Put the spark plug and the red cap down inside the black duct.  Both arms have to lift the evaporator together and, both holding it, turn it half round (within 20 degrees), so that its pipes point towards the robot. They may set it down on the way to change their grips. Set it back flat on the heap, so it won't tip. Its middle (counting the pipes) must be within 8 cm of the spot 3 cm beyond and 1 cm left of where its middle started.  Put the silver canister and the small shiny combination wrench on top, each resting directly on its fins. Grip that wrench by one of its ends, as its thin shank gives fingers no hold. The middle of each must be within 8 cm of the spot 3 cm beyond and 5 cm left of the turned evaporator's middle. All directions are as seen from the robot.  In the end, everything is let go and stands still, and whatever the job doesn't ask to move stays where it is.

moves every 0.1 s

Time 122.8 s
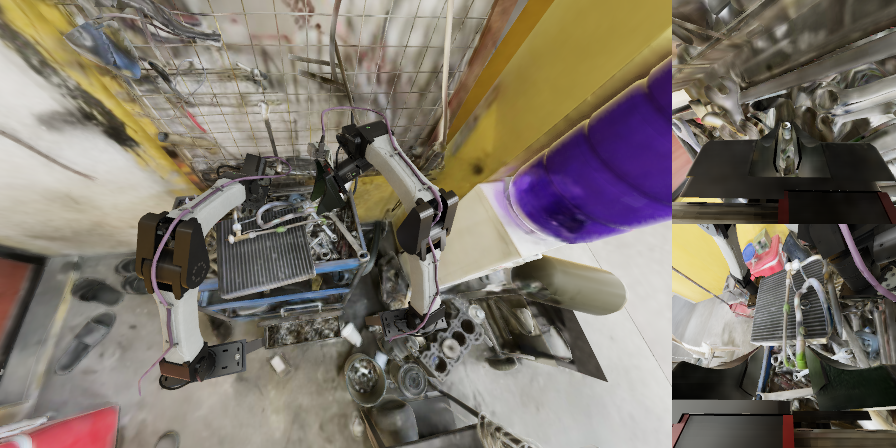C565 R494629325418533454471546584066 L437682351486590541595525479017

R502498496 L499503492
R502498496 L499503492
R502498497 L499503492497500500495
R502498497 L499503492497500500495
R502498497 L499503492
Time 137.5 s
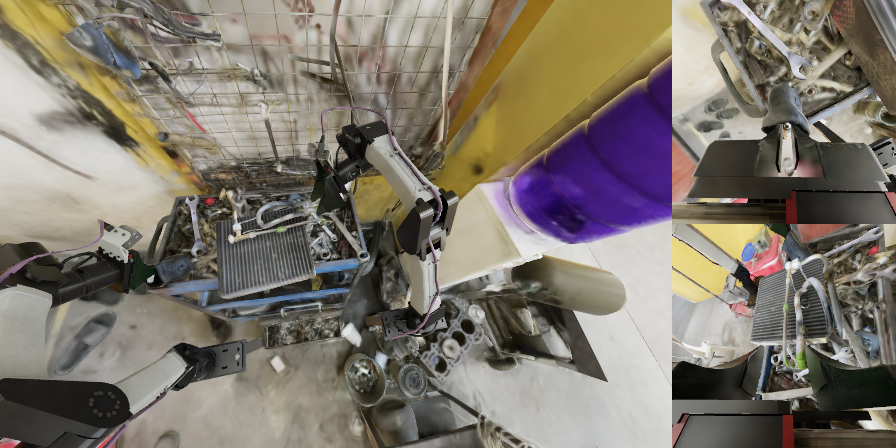C565 R494629325418534454471546584066 L387653285523577559593500463013

R502498497 L499504499
R502498497 L499504499
R502498497 L499504499
R501498496 L499504499
R501498496 L500504499
R502498497 L500503499
R502498497
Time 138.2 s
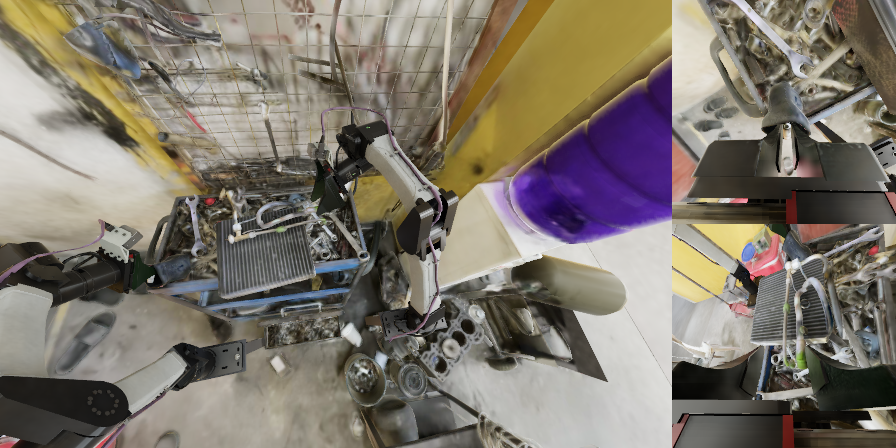C565 R494629325418534454471546584066 L387654285523578559593499464013

R502498497
R501498496
R501498496
R502498497
R502498497 L500501500500500500514
R502498497 L500501500500500500509
R501498496 L500501500500500500507
R501498497
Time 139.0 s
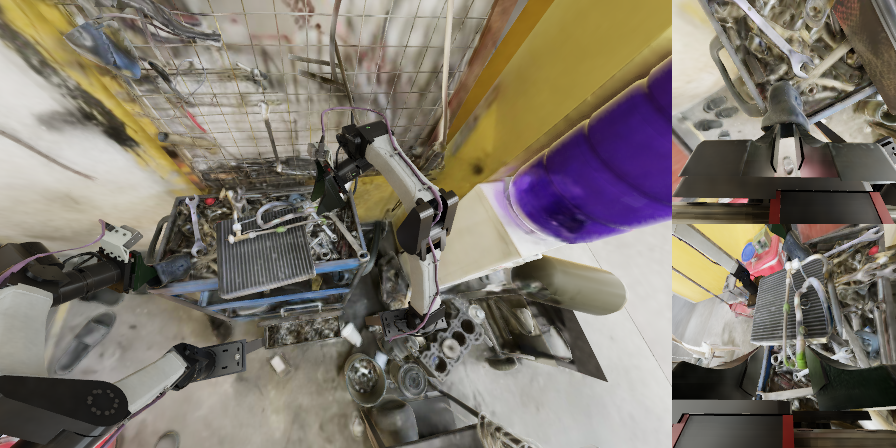C565 R494629325418534454471546584066 L387654285523578558593499464021

R501498497
R502498497
R502498497
R502498497
R501498497
R501498497 L498490493
R501498496 L495480485
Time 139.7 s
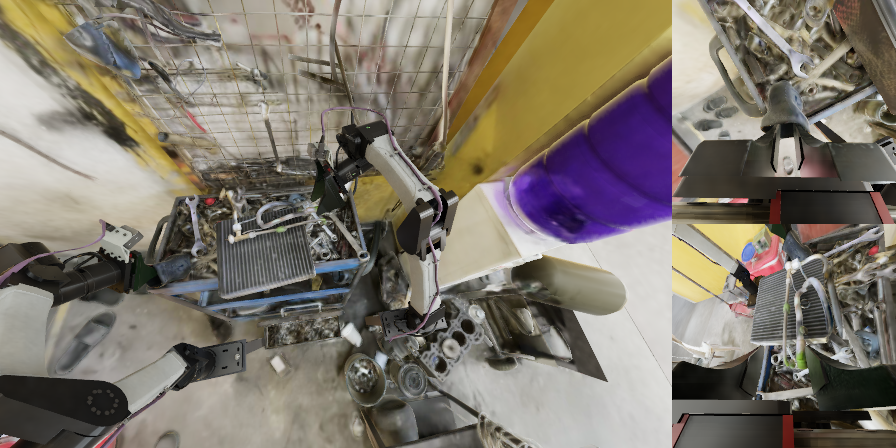C565 R494629325418534454471546584066 L386654284523578558593499464021

R502498497 L492468479
R502498497 L490457476
R502498497 L498451494502499499509
R501498496 L507450512503496498509
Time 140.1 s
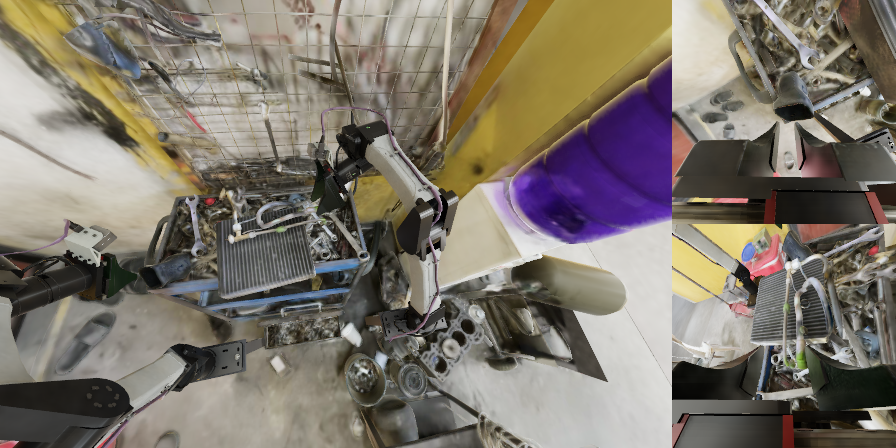C565 R494629325418534454471546584066 L381643281518578560594503467027

R501498496 L513457526503494496517
R501498497 L515464533502491495511
R502498497 L512469534501488495507
R502498497 L505477525500489496500
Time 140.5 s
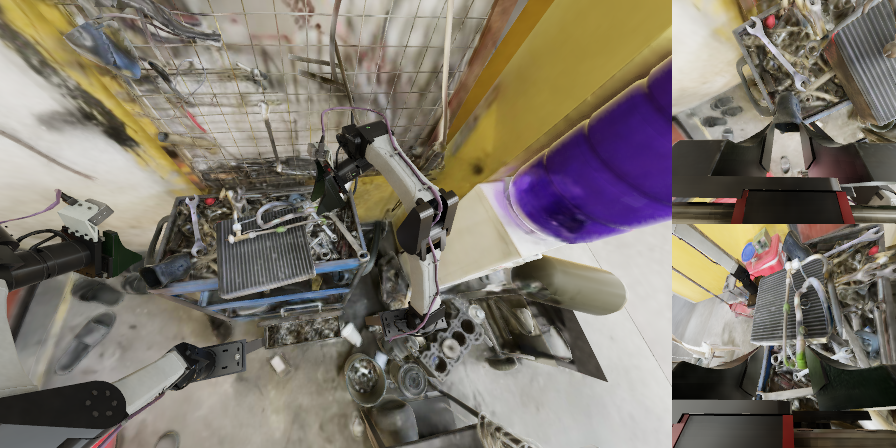C565 R494629325418534454471546584066 L386633291519576562596499471040

R502498497 L500479528501487498500
R501498496 L499480533502486500500
R501498496 L501477542503486502500
R501498497 L498479535503488502500
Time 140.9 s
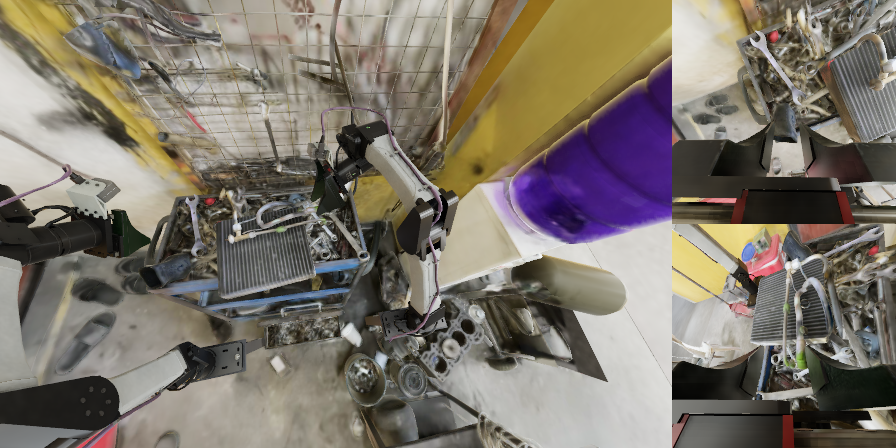C565 R494629325418534454471546584066 L390630301516577562598496479040

R502498497 L495484537504486503500
R502498497 L495490539503484503500
R502498497 L498493546504484503500
R501498496 L496491539505487503500
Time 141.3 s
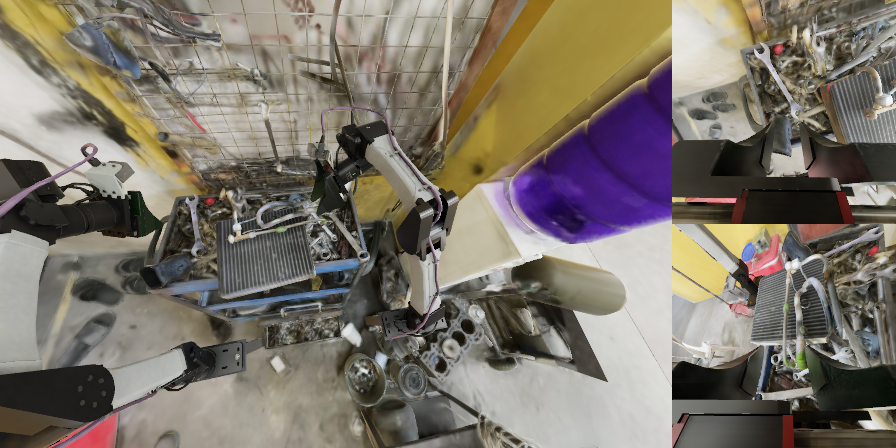C565 R494629325418534454471546584066 L392631310511578562599496487040

R501498496 L492498535506487504500
R501498497 L491506534506487504500
R502498497 L493515538506487504500
R502498497 L495516530504490503500
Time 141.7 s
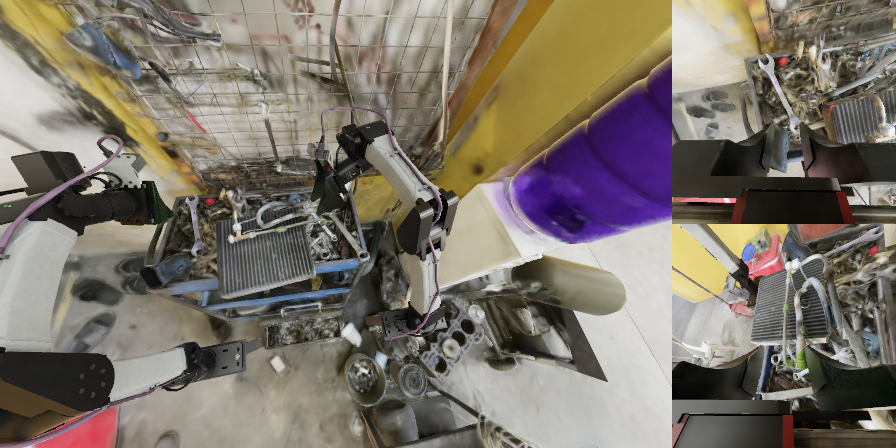C565 R494629325418534454471546584066 L394636320504577563600496497040

R501498497 L493520528504490503500
R501498497 L492519529506490504500
R501498497 L495525533506490504500
R502498497 L495519529505492504500
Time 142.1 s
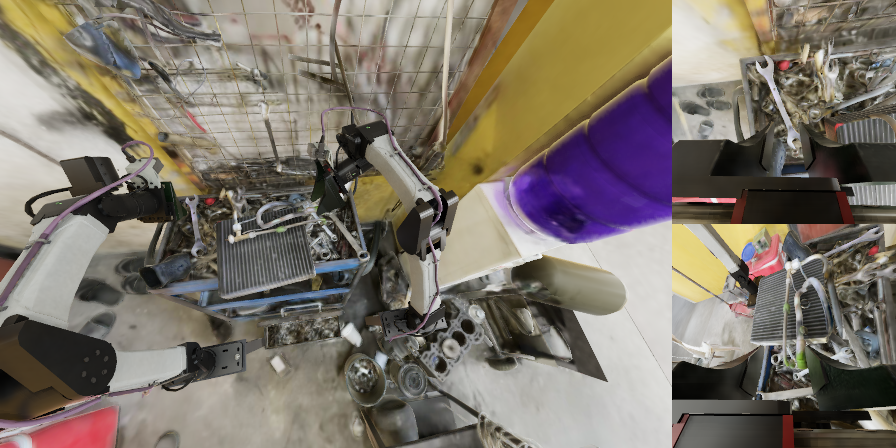C565 R494629325418534454471546584066 L395646326500578563600496504040

R502498497 L493519530506492504500
R501498496 L492518532507491504500
R501498496 L493523535507491504500
R501498497 L494517528505493503500
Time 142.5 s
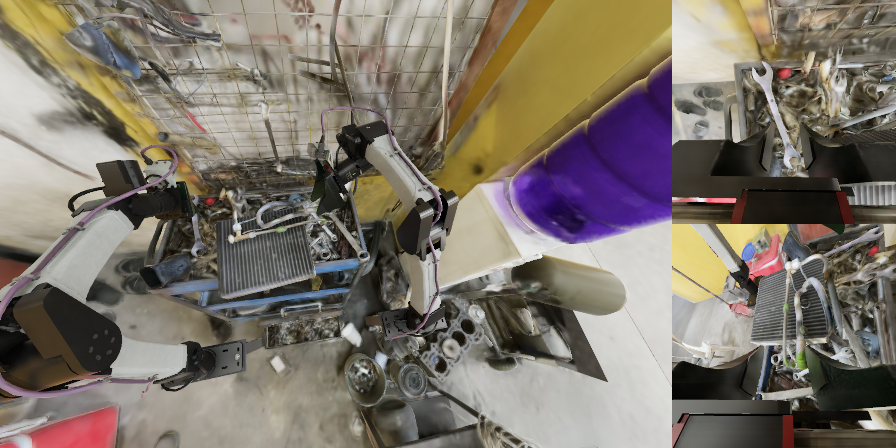C565 R494629325418534454471546584066 L396656333496578563600497509040

R502498497 L493514527506494503500
R502498497 L491509526506494504500
R501498497 L492510526506495504500
R501498496 L493509522505496503500
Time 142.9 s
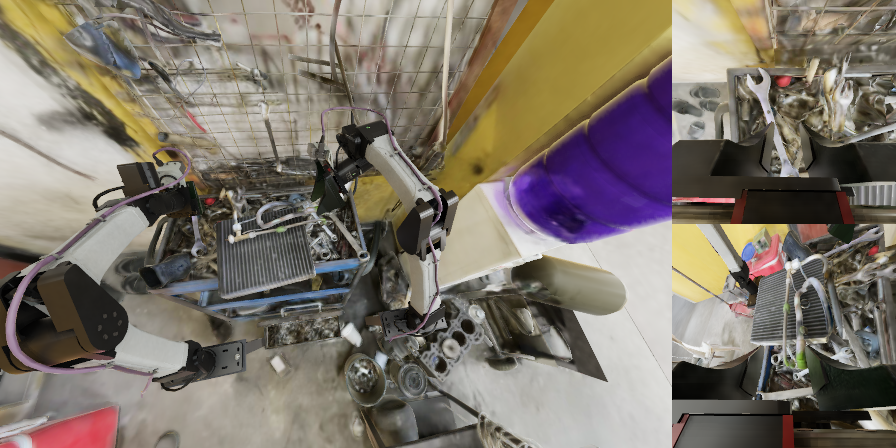C565 R494629325418534454471546584066 L397663338495577563599497512040

R501498497 L492504521505497503500
R502498497 L491500520505497503500
R502498497 L492498520505497504500
R501498496 L492496520505498504500
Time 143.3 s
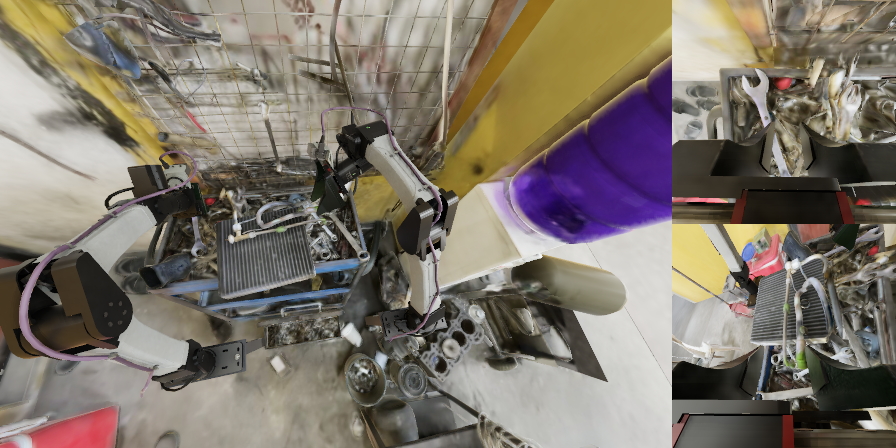C565 R494629325418534454471546584066 L397667340494578562599497513040

R501498496 L492493521506498504500
R502498497 L491491522507498504500
R502498497 L491492522507498504500
R502498497 L491490520507498504500
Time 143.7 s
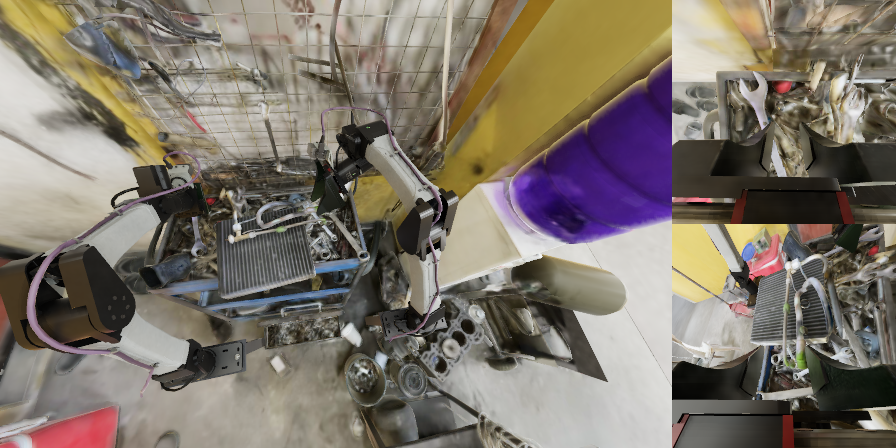C565 R494629325418534454471546584066 L397670342494578563599497513040

R501498496 L491488519506498503500
R501498496 L491486517506498503500
R501498497 L491486516506498503500
R502498497 L492487514506498503500
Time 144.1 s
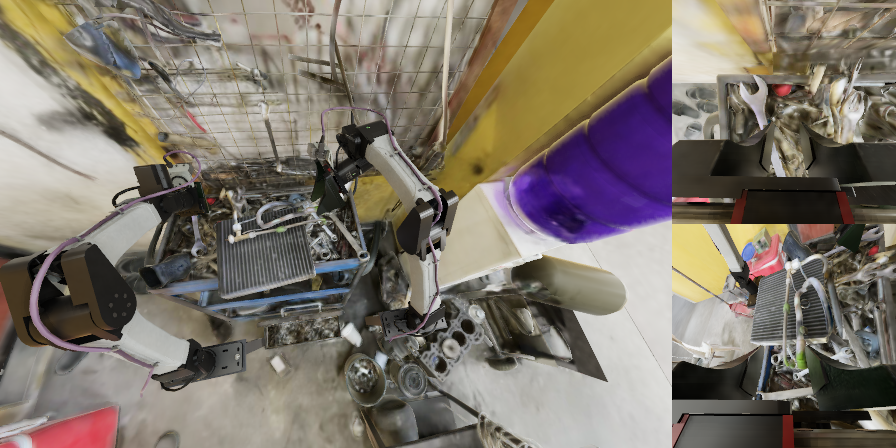C565 R494629325418534454471546584066 L396669343494577563599497513040

R502498497 L492488513505498503500
R502498497 L492488513505498503500
R501498496 L492488513505498503500
R501498496 L492488513505498503500
R501498497 L492488513505498503500
R502498497 L493489512505498503500
R502498497 L495493508503499502500
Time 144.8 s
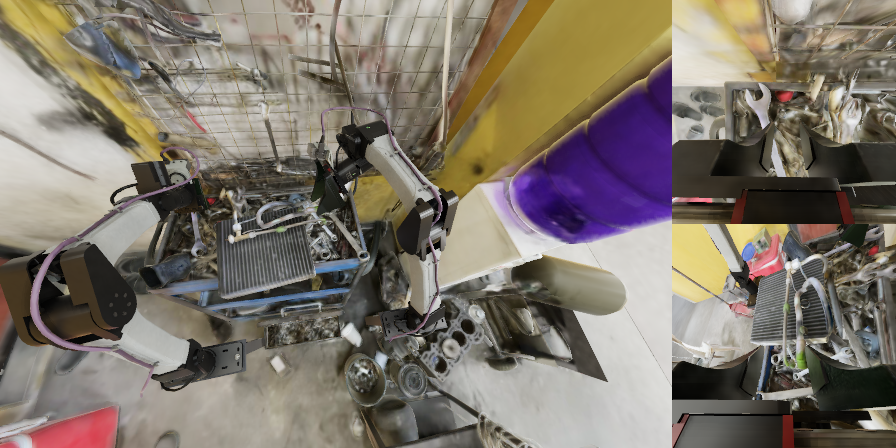C565 R494629325418534454471546584066 L395667345492575566599498514040

R502498497 L497497504
R501498497 L498499502
R501498496 L498499501
R501498497 L498499501
R502498497
R502498497 L498499501
R501498497
R501498496
R501498497
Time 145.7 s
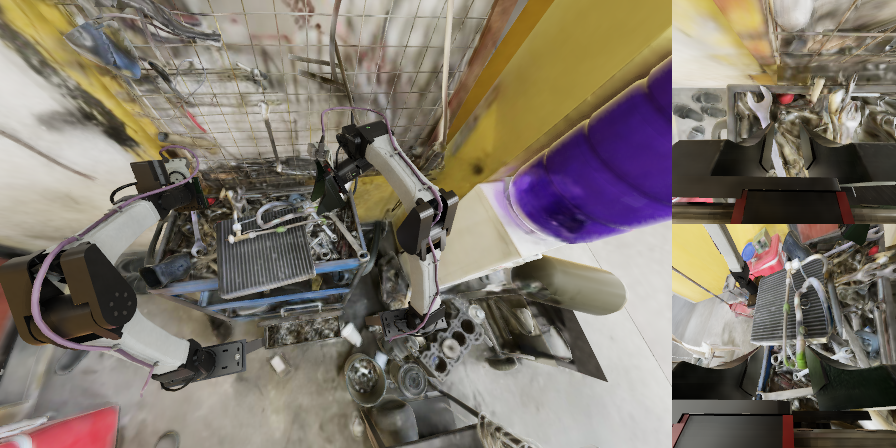C565 R494629325418534454471546584066 L395666346491574566599499514040

R502498497
R502498497
R501498497
R501498496
R501498496
R502498497 L499506505
R502498497 L499511510
R502498497 L499515514
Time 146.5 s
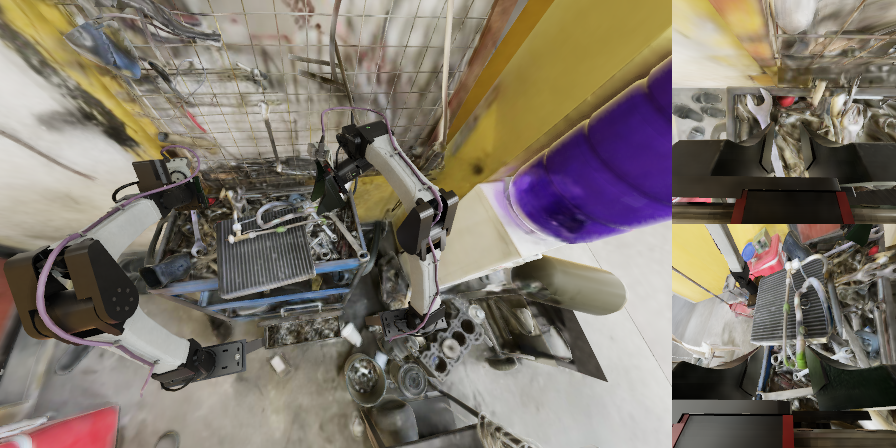C565 R494629325418534454471546584066 L394669348491575566599499515040

R501498496 L498516515
R501498496 L498513515
R501498497 L499510516
R502498497 L499508515
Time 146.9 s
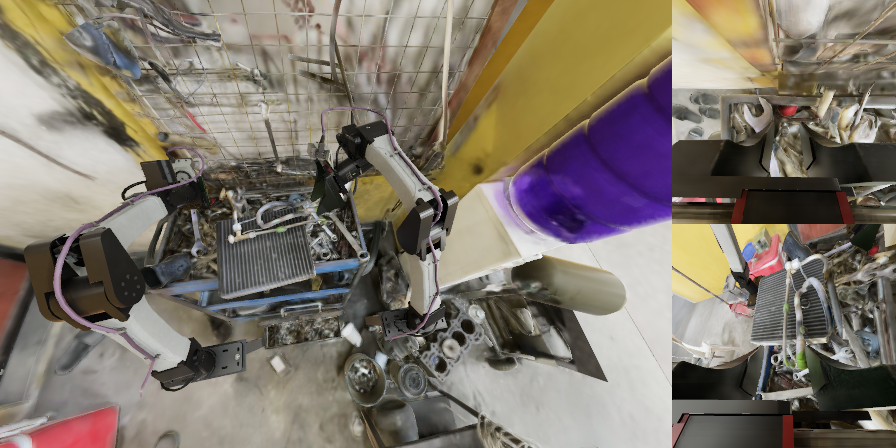C565 R494629325418534454471546584066 L393673351491575565599499515040

R502498497 L499510514
R501498497 L500511511
R501498496 L500509511
R501498497 L500507510
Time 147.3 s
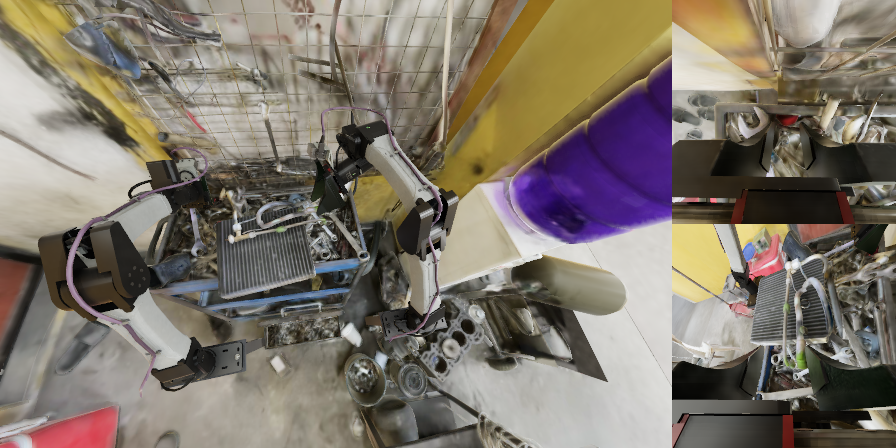C565 R494629325418534454471546584066 L393677355491575565599499515040

R502498497 L499503507
R502498497 L499504506
R501498497 L498505506
R501498496 L497506508
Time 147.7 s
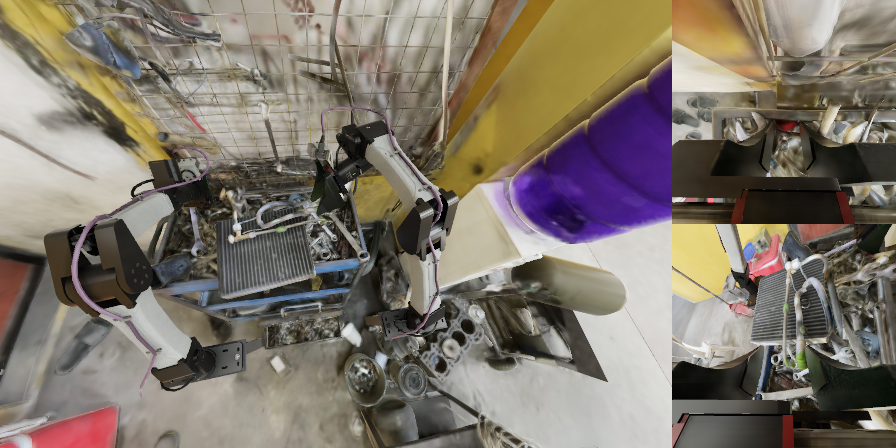C565 R494629325418534454471546584066 L393678357492575566599498514040

R501498497 L497507507
R502498497 L498505504501499501495
R502498497 L499503502501500501495
R501498497 L499502501
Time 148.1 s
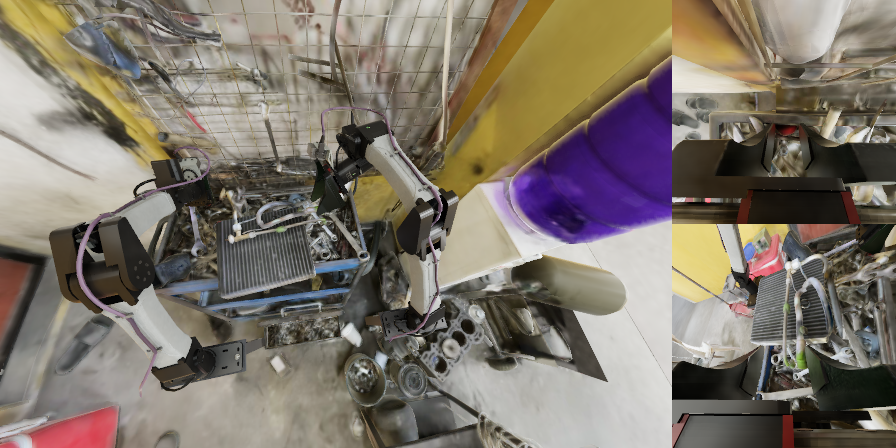C565 R494629325418534454471546584066 L393679358492575566599498514038

R501498497 L498502501
R501498496 L498502501
R501498497 L499502501
R502498497 L499502501
R502498497 L499502501
R501498497 L499502501
R501498497 L499502501
R501498497 L499502501
R502498497 L499502501
R502498497 L499502501
R501498497 L499502501
R501498496 L499502501
R501498497 L499502501
R502498497 L499502501
R502498497 L499502501
R502498497 L499502501
R501498496 L499502501
R501498496 L499502501
R501498497 L499502501
R502498497 L499502501
R502498497 L499502501
R502498497 L499502501
R501498497 L499502501
R501498497 L500502501
R501498496 L500502501
R502498497 L499502501
R502498497 L499502501
R502498497 L499502501
R501498497 L499502501
R501498496 L499502501
R501498497 L499502501
R502498497 L499502501
R502498497 L499502501
R502498497 L499502501
R501498497 L499502501
R501498497 L499502501
R501498497 L499502501
R501498497 L499502501501500501463
R502498497 L499502501501500501463
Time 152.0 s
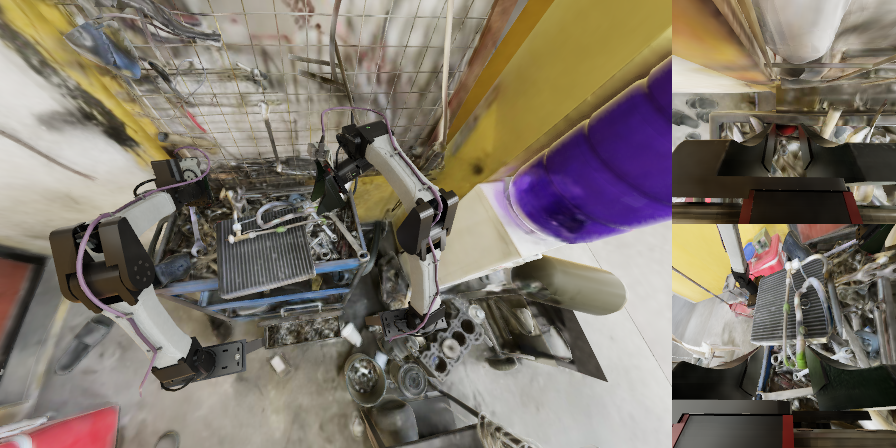C565 R494629325418534454471546584066 L393679358492575566599498514036

R502498497 L499502501501500501465
R502498497 L499502501501500501465
R501498497 L499502501501500501465
R501498496 L499502501
R501498496 L499502501
R502498497 L499502501
R502498497 L499502501
R502498497 L499502501
R501498497 L499502501
R501498496 L498502501
R501498496 L498502501
R502498497 L498502501
R502498497 L499502501
R502498497 L499502501
R501498496 L499502501
R501498496 L499502501
R501498497 L499502501
R502498497 L499502501
R502498497 L498502501
R502498497 L498502501
R501498497 L498502501
R501498496 L499502501
R501498496 L499502501
R502498497 L499502501
R502498497 L499502501
R502498497 L499502501
R501498497 L499502501
R501498497 L498502501
R501498497 L499496501
R502498497 L499490502
R502498497 L500484502
R502498497 L499479502
R501498496 L499474503502499501467
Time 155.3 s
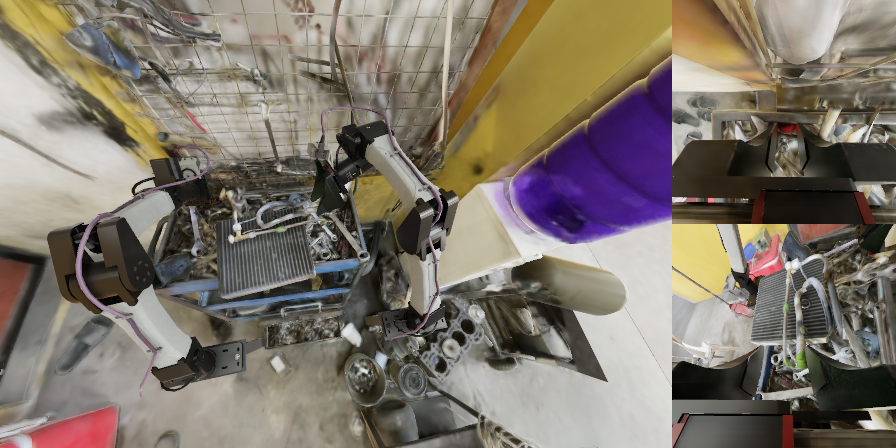C565 R494629325418534454471546584066 L393678357491576565599499514026

R501498496 L499470503502499501471
R501498497 L500467500503499500480
R502498497 L502469493
R502498497 L504458478
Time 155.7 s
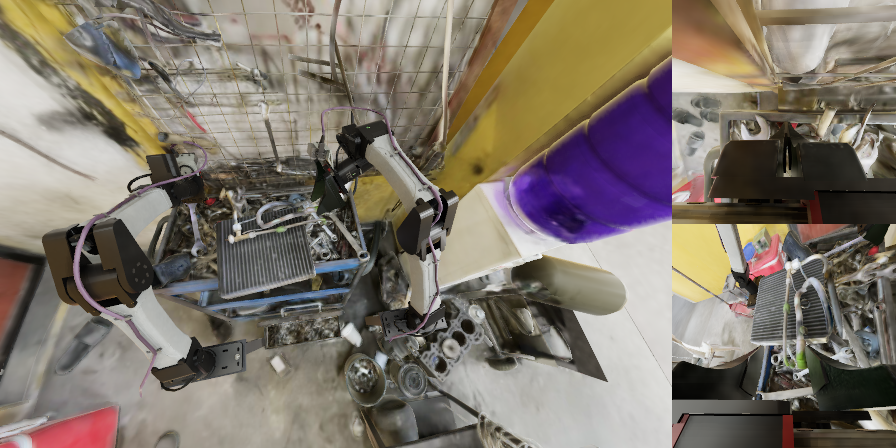C565 R494629325418534454471546584066 L392674358491575565599500514000

R502498497 L507447464501500500500
R501498497 L511441448500504500500
R501498496 L514443439499507500500
R501498496 L514457438497510499500
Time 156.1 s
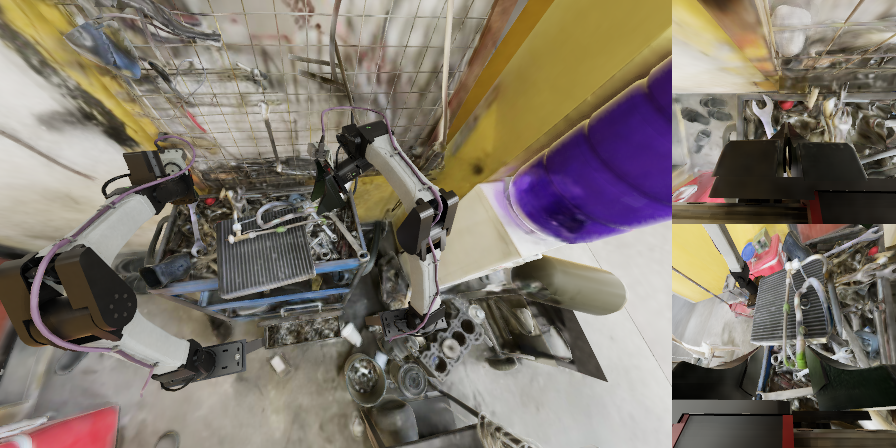C565 R494629325418534454471546584066 L394658347490572569599502513000

R502498497 L514470440495513498500
R502498497 L517478443494515497500
R502498497 L517487454494513497500
R501498496 L516485453494514497500
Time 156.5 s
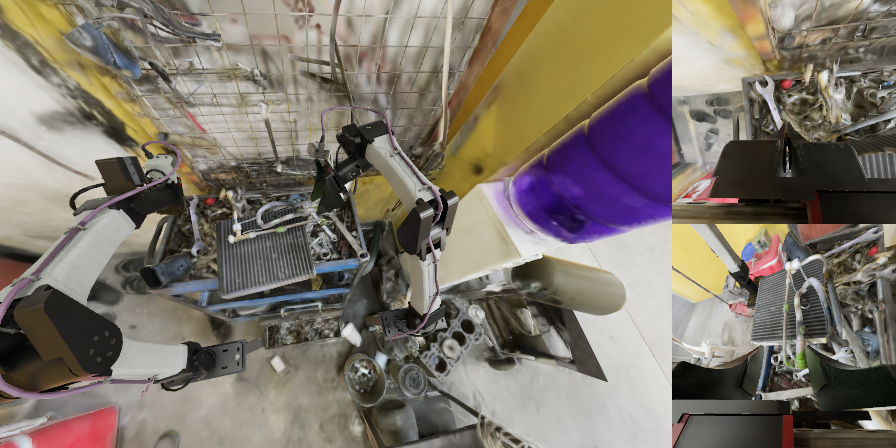C565 R494629325418534454471546584066 L396651335495573568600504504000

R502498496 L513482451495515497500
R502498496 L511479443495516496500
R502499496 L511482452496514496500
R501499496 L509483452495514496500
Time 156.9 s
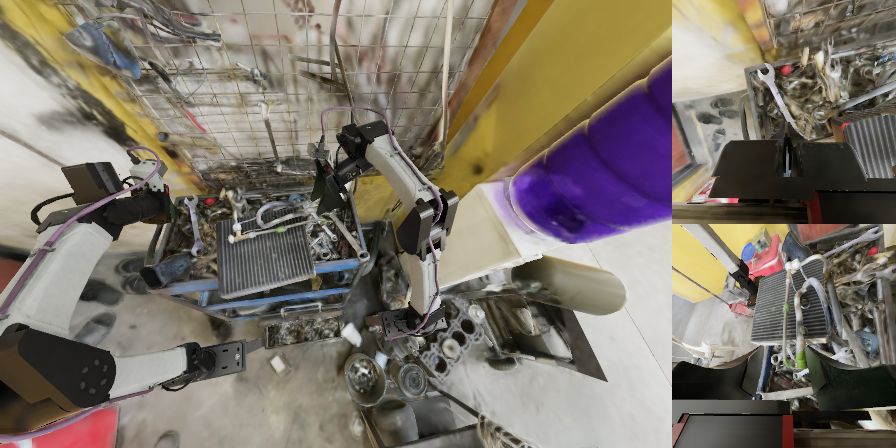C565 R494629325418534454471545584066 L394644325500574568600505495000

R501499496 L507487450494515495500
R502499496 L503486444494516495500
R502499497 L506485453496514495500
R502498497 L507482455497515495500
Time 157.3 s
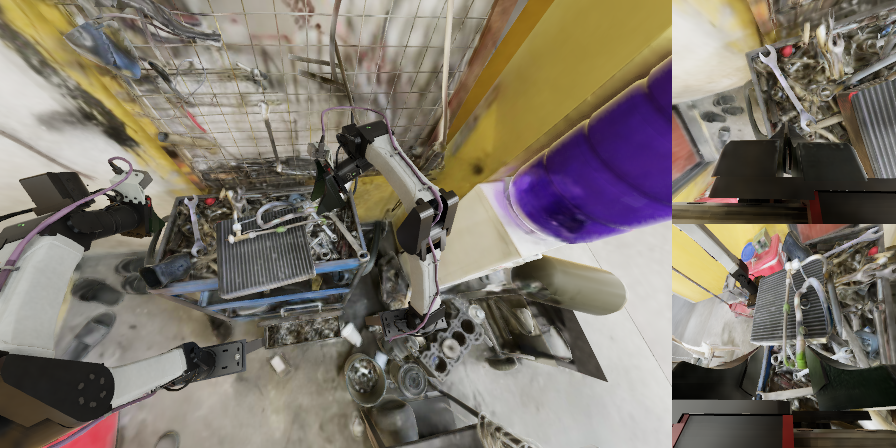C565 R494629325418534454471545584066 L390642314506577564599504486000

R502498496 L505480456497516495500
R502499496 L499476452498516495500
R501499496 L504476460500514496500
R501499496 L509479458500515495500
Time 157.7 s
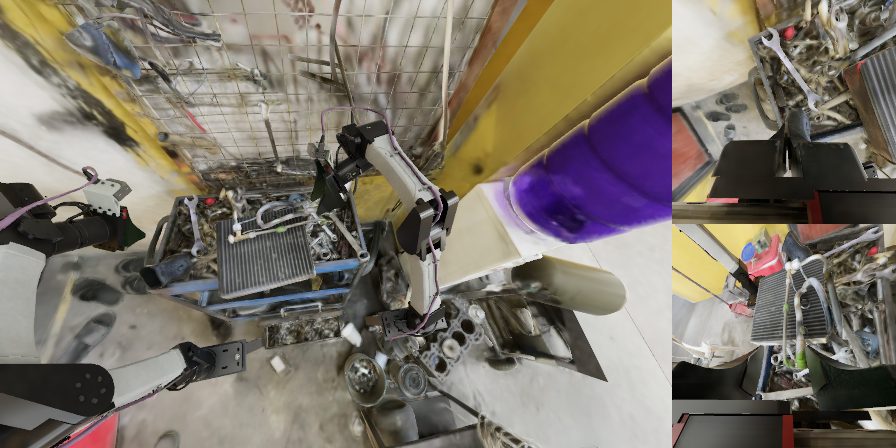C565 R494629325418534454471545584066 L383639304510579561597504478000

R502499496 L511481455499515494500
R502499497 L507480449500515494500
R502498497 L511482458500512494500
R501498496 L518491458501511494500
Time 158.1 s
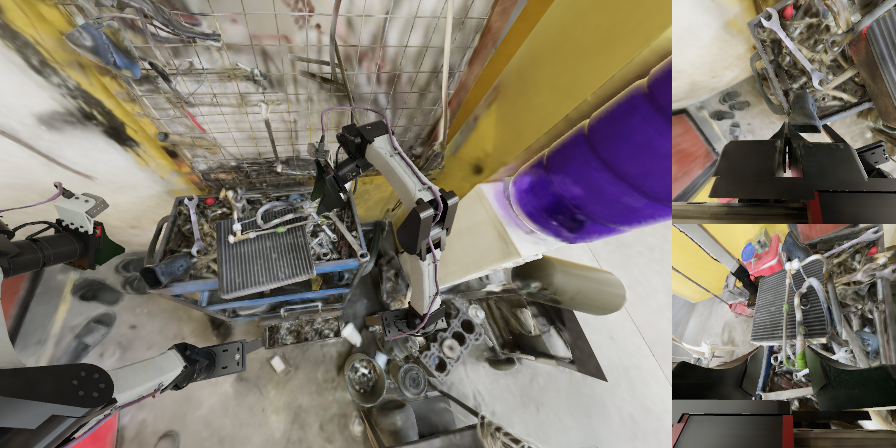C565 R494629325418534454471545584066 L377636293514580559596505471000

R501498496 L522497456501510493500
R502499496 L521500451502508493500
R502499497 L522501458501507492500
R502499497 L527506467501507492500
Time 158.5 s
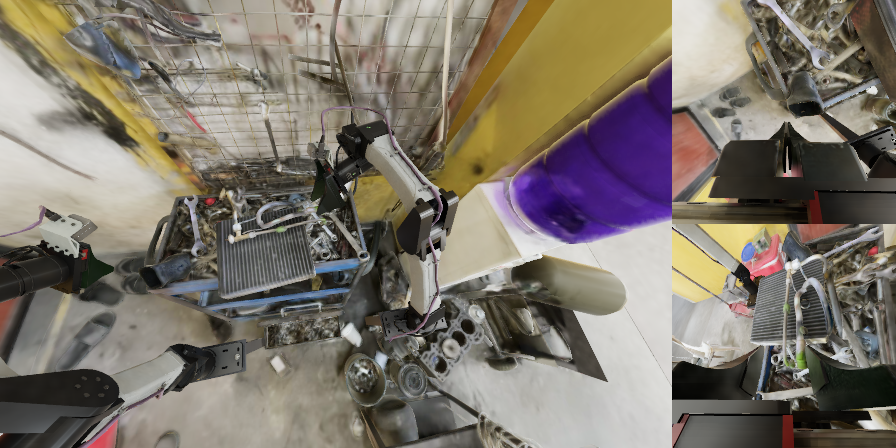C565 R494629325418534454471545584066 L375638281515580558595506468000

R501499496 L530509474502507491500
R502499496 L530511475502505491500
R502499496 L528506479503504492500
R502499497 L528503489503503492500
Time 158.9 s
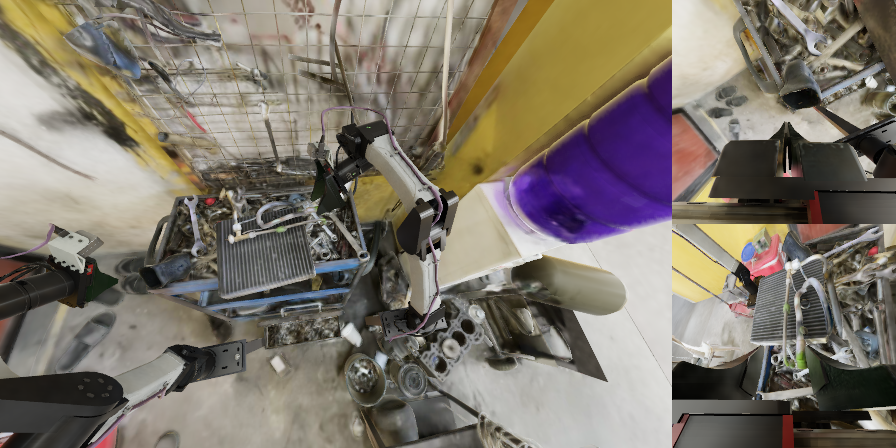C565 R494629325418534454471545584066 L376643275517581556594505465000

R501499496 L528502496504503492500
R502499496 L527501500504502492500
R502499496 L525501502504502493500
R502499497 L524499504504502494500
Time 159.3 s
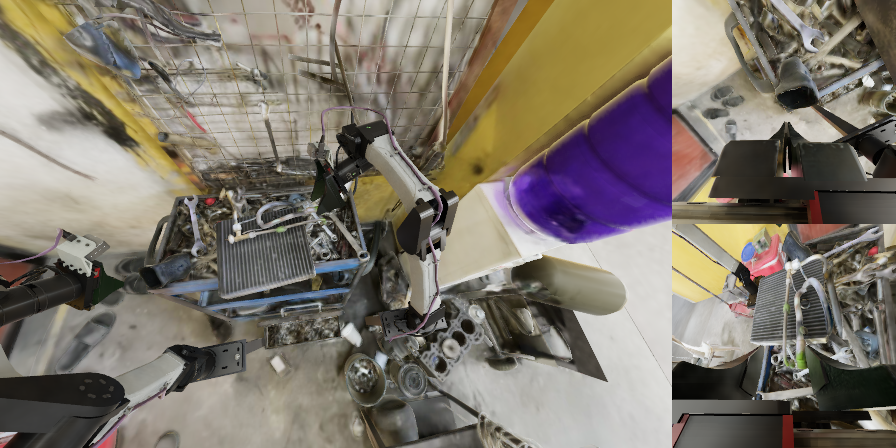C565 R494629325418534454471545584066 L377646275519581556593503465000

R501499496 L524499505504502494500
R501499496 L524499504504501494500
R502499496 L523497501504500493500
R502499497 L522495500504500493500
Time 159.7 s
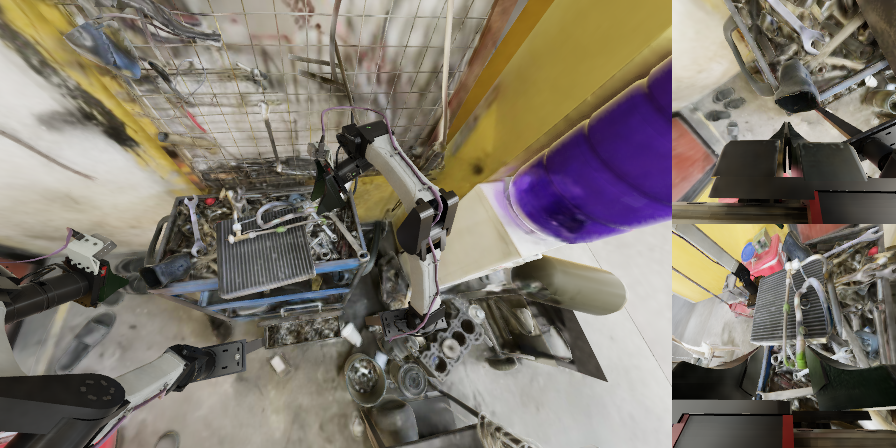C565 R494629325418534454471545584066 L378648276519581556593504463000

R502499497 L522493499504500493500
R501499496 L523493499503500493500
R501499496 L523493499503500492500
R502499496 L523493498503500492500
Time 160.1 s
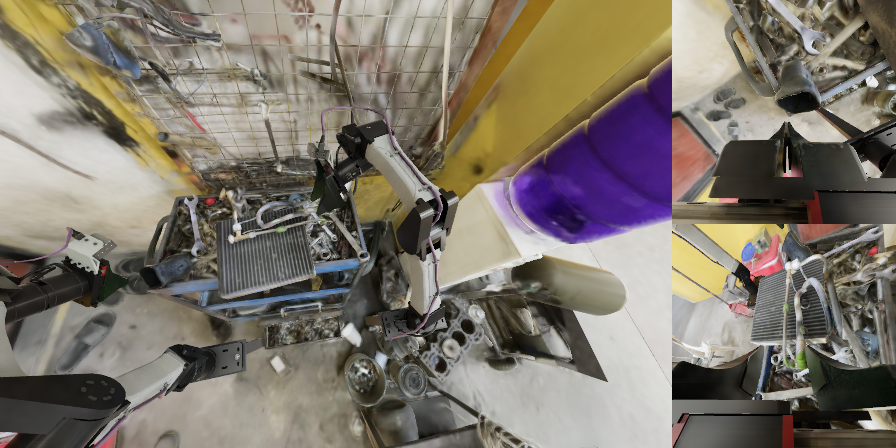C565 R494629325418534454471545584066 L377648276518581556593504464000

R502499497 L523493498503500492500
R502499497 L523493498503500492500
R501499496 L523493498503500492500
R501499496 L523493498503500492500
R502499496 L523493498503500492500
R502499497 L521494498503500493500
R502499497 L518497498501500493500
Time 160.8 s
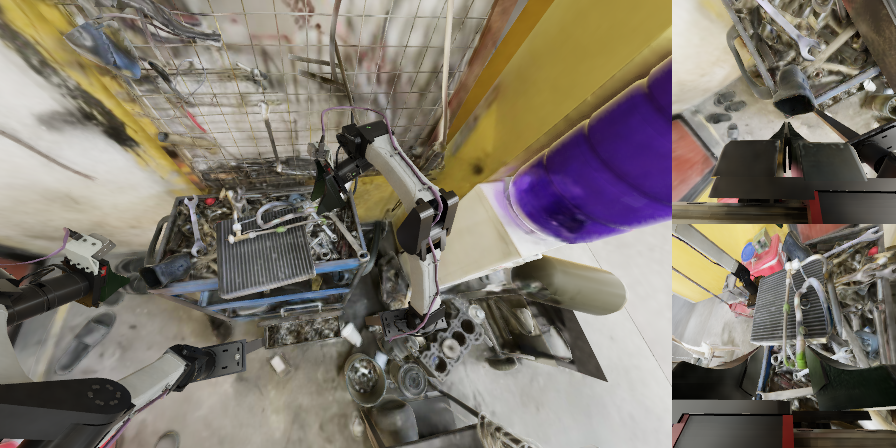C565 R494629325418534454471545584066 L380646277519578559593504464000

R502499496 L514500497499501494500
R501499496 L510501498499501495500
R501499496 L509501497499501496500
R502499496 L508501498499501496500
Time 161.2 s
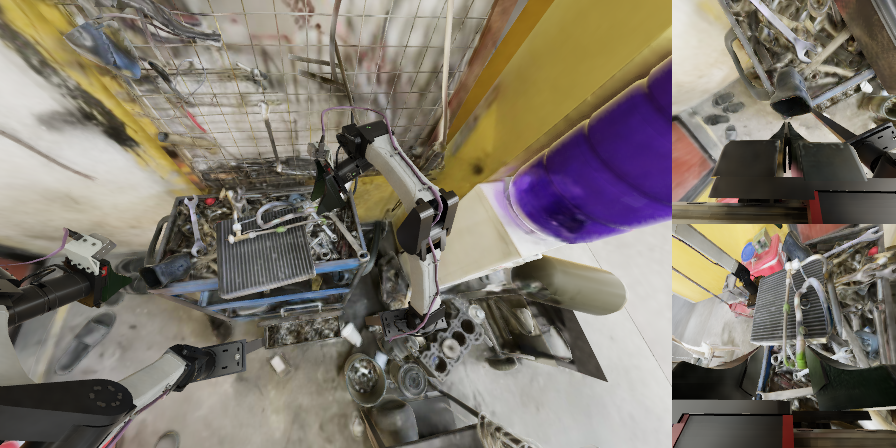C565 R494629325418534454471545584066 L381645277520578560593503464000

R502499497 L508501497499501496500
R502499497 L508501497499500496500
R502499496 L507502497499500496500
R501499496 L507502497498500497500
R501499496 L507502497498501497500
R502499497 L507502497498500497500
R502499497 L507501497499500497500
R502498497 L507502497499500497500
R501499496 L503491497499500497516
R501499496 L499480497499499497516
R502499496 L501468513500496497526
R502499497 L506463531501493497514
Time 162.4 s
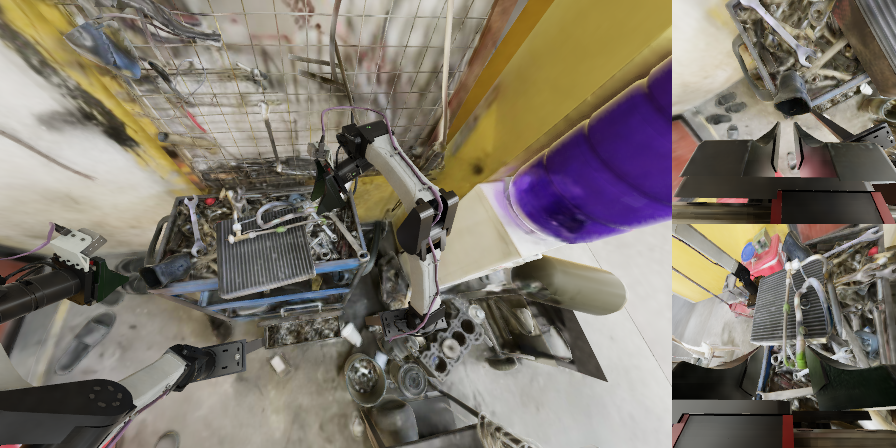C565 R494629325418534454471545584066 L381639279519577561594504465024

R502499497 L511471539500490495520
R501499496 L509478540499488494512
R501499496 L500481539498485496507
R501499496 L492487530498486499500
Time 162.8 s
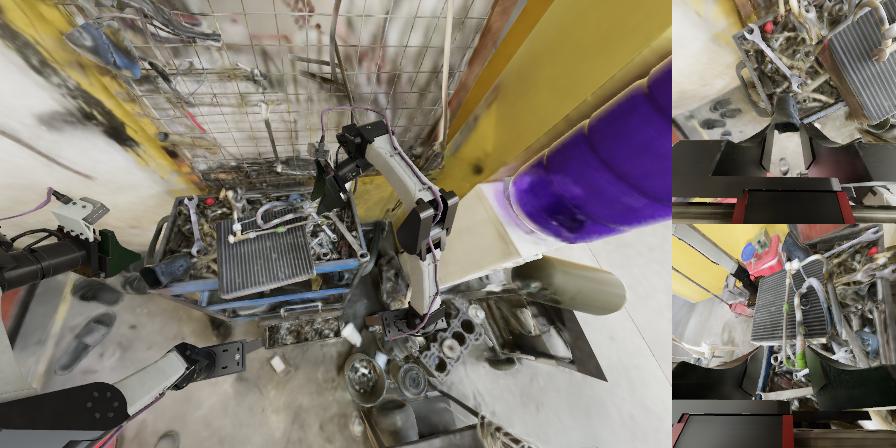C565 R494629325418534454471545584066 L388631291521575563595499470040

R502499497 L488489533497486501500
R502499497 L486490537496485503500
R502499497 L485488546496485504500
R502499496 L485492537498487504500
